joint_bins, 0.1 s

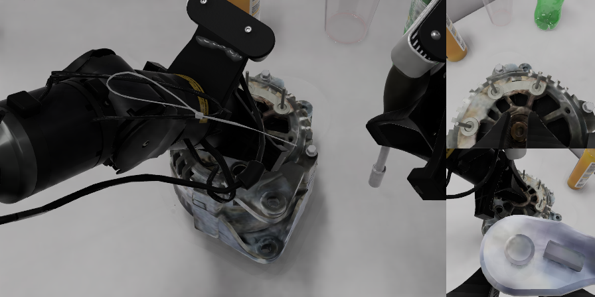R joints 19 78 -68 26 53 -47, 308 -119 273, 40 54 -74, 82 -57 3, 25. L joints -40 105 -76 11 23 -10, 390 -8 153, 51 -40 -77, -62 -78 0, 14. Camera 3 -2 703, 54 2 -84, 2 -100 -1

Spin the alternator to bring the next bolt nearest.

128 128 128 128 128 129 0 123 130 125 148 138 95 0
